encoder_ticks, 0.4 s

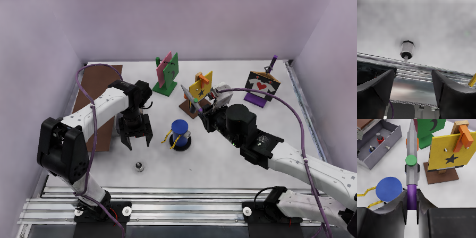R joints 46 63 42 7 12 3, 284 -56 225, 81 54 -24, 56 -83 0, 13. L joints -25 97 77 -76 0 -40, 220 179 108, -8 4 -100, 26 -96 -6, 60. Camera -133 7 827, 54 2 -84, 1 -100 -3
2576,2762,2527,2124,2190,2084,13,1764,3148,2924,1187,2044,1591,60

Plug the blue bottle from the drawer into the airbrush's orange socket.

2576,2762,2527,2124,2190,2084,0,1850,3274,3151,1093,1962,1208,60
